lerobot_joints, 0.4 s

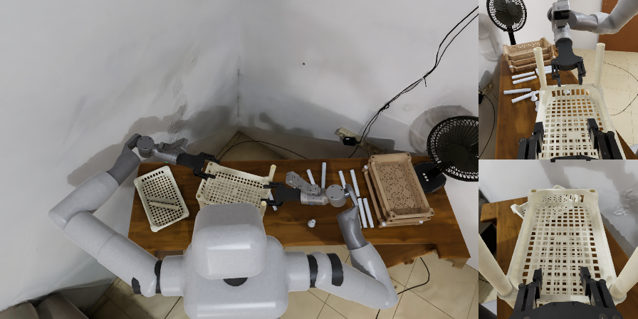R joints -21 49 15 -127 32 25 64, 298 -120 230, 22 90 -38, 97 -24 0, 48. L joints -98 56 112 -89 -83 -12 -72, 373 66 300, -26 -94 -21, -96 27 0, 55. Camera -84 2 1246, 46 -3 -89, -3 -100 1
{"right_j1.pos": -20.5, "right_j2.pos": 48.8, "right_j3.pos": 15.4, "right_j4.pos": -126.5, "right_j5.pos": 31.8, "right_j6.pos": 25.3, "right_j7.pos": 63.8, "right_grip.pos": 67, "left_j1.pos": -97.7, "left_j2.pos": 56.0, "left_j3.pos": 112.1, "left_j4.pos": -88.7, "left_j5.pos": -82.9, "left_j6.pos": -11.7, "left_j7.pos": -72.0, "left_grip.pos": 76}

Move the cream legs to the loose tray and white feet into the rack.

{"right_j1.pos": -20.5, "right_j2.pos": 48.8, "right_j3.pos": 15.4, "right_j4.pos": -126.5, "right_j5.pos": 31.8, "right_j6.pos": 25.3, "right_j7.pos": 63.9, "right_grip.pos": 66, "left_j1.pos": -95.8, "left_j2.pos": 50.5, "left_j3.pos": 111.1, "left_j4.pos": -87.9, "left_j5.pos": -83.6, "left_j6.pos": -12.2, "left_j7.pos": -67.6, "left_grip.pos": 77}
